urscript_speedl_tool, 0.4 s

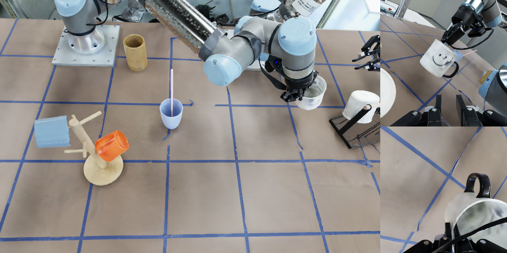R 394 623 484, 46 88 13, 69 -44 57, 5. L 621 598 617, -90 30 -31, -43 -54 72, 24. Camera 804, 5 87 50, 100 -6 0

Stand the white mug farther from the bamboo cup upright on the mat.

speedl(in_tool([0.031, -0.106, 0.118, 0.55, 0.22, 0.13]), a=5) # right
rq_move(254) # right
speedl(in_tool([-0.030, -0.148, -0.078, 0.94, -0.94, 0.78]), a=5) # left
rq_move(191) # left
